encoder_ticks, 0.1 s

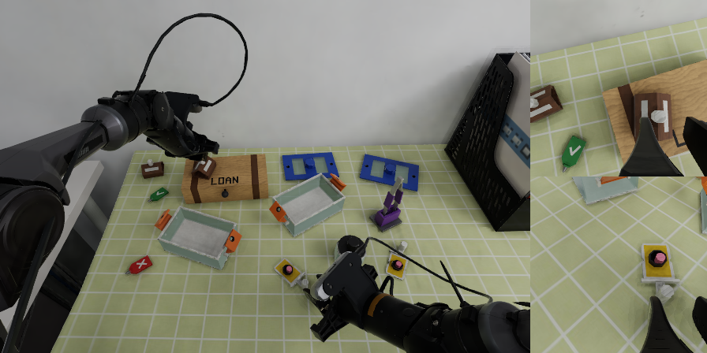R joints 56 99 -23 18 -32 -9, 226 -33 37, 55 52 -65, 70 -72 2, 30. L joints -10 114 -88 -6 40 8, 491 207 123, 48 -13 -87, -25 -97 0, 30. Camera 13 42 567, 67 2 -74, 0 -100 -3
2680,3173,1791,2253,1680,1949,30,1936,3343,1042,1984,2507,2138,30

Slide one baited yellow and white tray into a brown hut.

2672,3216,1767,2225,1655,1981,30,1932,3363,1042,1983,2488,2137,29
